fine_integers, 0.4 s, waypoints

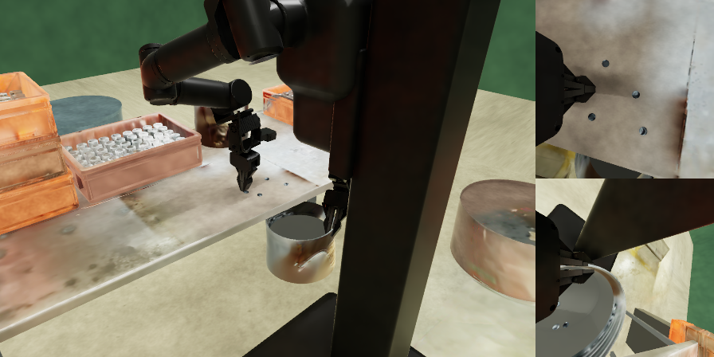R -34 -32 -59, -29 64 -71, 91 42 0, 7. L 248 63 15, 5 0 -100, -99 -13 -5, 0. Camera -621 765 669, 64 -59 -49, -68 -73 0
-3426,-3160,-5937,-13154,-20464,-5338,670,24753,6341,1543,-23295,20519,-534,0

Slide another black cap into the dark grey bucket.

-3410,-3170,-5921,-13157,-20468,-5336,0,17651,5516,1487,-23363,20601,-436,0
